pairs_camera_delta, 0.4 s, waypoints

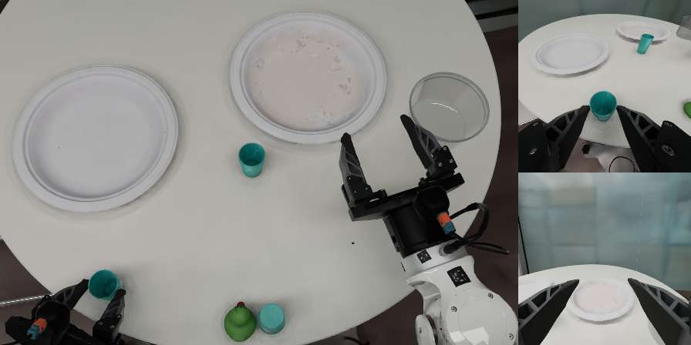R 155 -53 664, -32 -89 32, 95 -30 12, 72. L -214 161 692, 17 -42 89, 97 22 -8, 38. Camera 750, 0 -37 -93

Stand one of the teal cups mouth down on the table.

R: position x=-16 y=+12 z=-4 rotation rx=-4.6 ry=-12.4 rz=-1.6 grip=-14 | L: position x=+8 y=-15 z=-26 rotation rx=+3.4 ry=+8.0 rz=-11.1 grip=-38
